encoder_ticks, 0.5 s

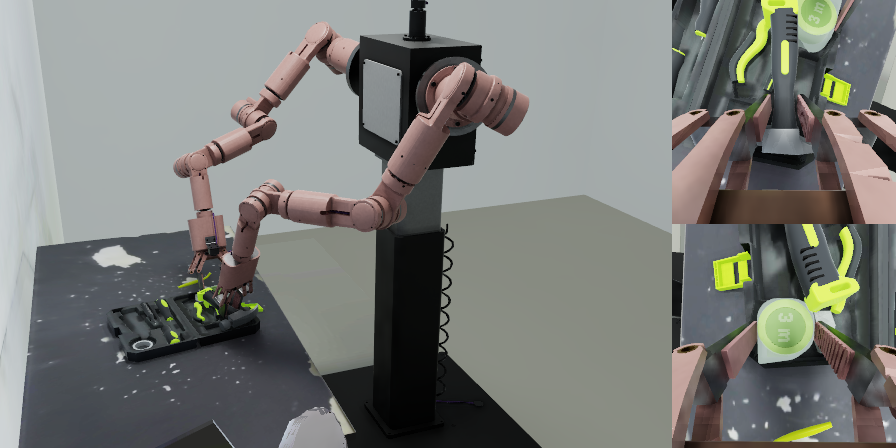R joints -46 90 76 -37 40 71 -79, 494 -98 39, -2 36 -93, 100 6 0, 60. L joints -120 -108 124 -59 -23 63 20, 488 32 48, 8 -46 -89, -93 -36 10, 30. Torso joints 162. Base. Camera 814 1628 850, -33 -88 -34, -94 35 0
1524,3078,2909,1632,2498,2859,1154,60,680,816,3456,1374,1785,2762,2270,30,162,0,0,2048

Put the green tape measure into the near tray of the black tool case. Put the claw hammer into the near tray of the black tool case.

1524,3078,2909,1631,2498,2862,1153,73,680,816,3456,1369,1785,2762,2271,42,162,0,0,2048
